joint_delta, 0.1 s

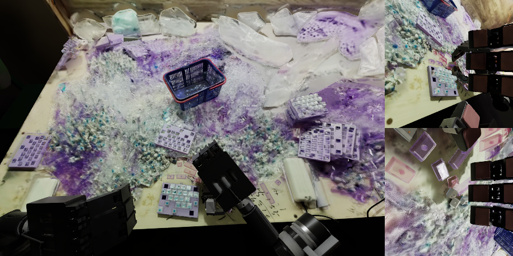R joints 101 -96 -108 -40 -22 -49 -9, 399 -67 25, 22 81 -54, 97 -21 9, 35, tips -23 92 160, -33 126 155, -39 148 132, -36 166 105. L joints 74 75 121 43 -141 -101 -23, 238 158 150, -54 -73 -42, -64 68 -35, 31, tips -19 -100 155, -32 -131 149, -39 -149 123, -38 -168 97. Camera 215 1 619, 53 -3 -85, -3 -100 2

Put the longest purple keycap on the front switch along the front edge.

R503499501510501493497499t499500500i500501501r500501500 L500500500500500500500499t500500500i500500500m500500500r500500500
